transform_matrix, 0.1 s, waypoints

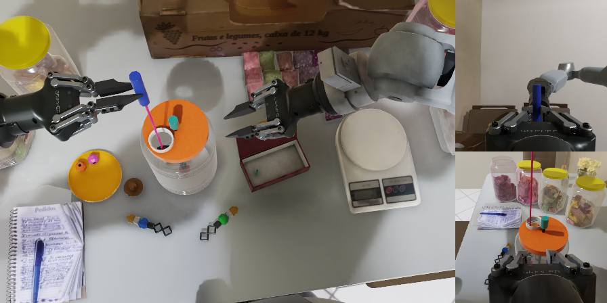R 385 -1 267, 9 79 -61, 100 -9 3, 31. L 388 127 437, -1 -99 11, -100 1 1, 13. Camera 100 53 980, 32 -6 -95, -17 -99 0
right matrix: 0.034 0.995 0.092 0.385 0.609 -0.093 0.788 -0.001 0.793 0.029 -0.609 0.267; gripper: 0.031
left matrix: 0.007 -1.000 -0.006 0.388 0.110 0.007 -0.994 0.127 0.994 0.006 0.110 0.437; gripper: 0.013

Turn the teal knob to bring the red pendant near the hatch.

right matrix: -0.099 0.993 -0.070 0.408 0.626 0.117 0.771 0.006 0.774 0.033 -0.633 0.296
left matrix: 0.003 -1.000 -0.008 0.388 0.112 0.009 -0.994 0.127 0.994 0.002 0.112 0.437; gripper: 0.000
